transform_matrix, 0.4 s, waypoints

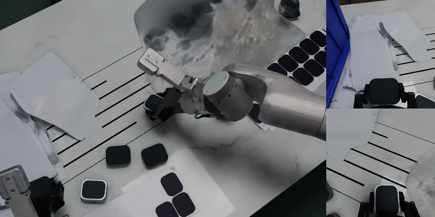R 521 -124 46, 55 31 -77, 50 -87 1, 47. L 442 197 94, 80 -5 -60, -7 -100 0, 58. Camera 155 65 864, 38 -21 -90, -49 -87 0
right matrix: 0.666 0.500 0.554 0.521 0.392 -0.866 0.311 -0.124 0.635 0.010 -0.773 0.046; gripper: 0.047
left matrix: 0.598 -0.068 0.798 0.442 -0.039 -0.998 -0.055 0.197 0.800 0.001 -0.600 0.094; gripper: 0.058

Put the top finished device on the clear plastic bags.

right matrix: 0.663 0.500 0.556 0.525 0.391 -0.866 0.312 -0.118 0.638 0.010 -0.770 0.039; gripper: 0.002
left matrix: 0.598 -0.068 0.799 0.442 -0.039 -0.998 -0.056 0.197 0.801 0.003 -0.599 0.094; gripper: 0.016
